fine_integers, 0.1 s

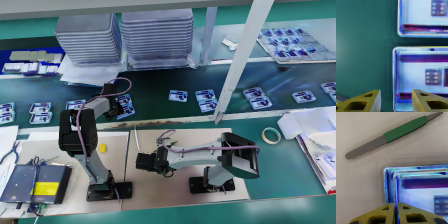R 113 -28 56, 42 -3 -91, -1 -100 2, 2. L 400 236 34, 36 14 -92, 35 -94 0, 27. Camera -152 -45 878, 54 -1 -84, -6 -100 -3
11302,-2833,5625,30412,-128,6770,172,40002,23563,3372,-29577,-5403,-5978,2679

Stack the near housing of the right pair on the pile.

11629,-1993,4206,30638,5,6616,0,40921,23976,1153,-29598,-5155,-6223,2604
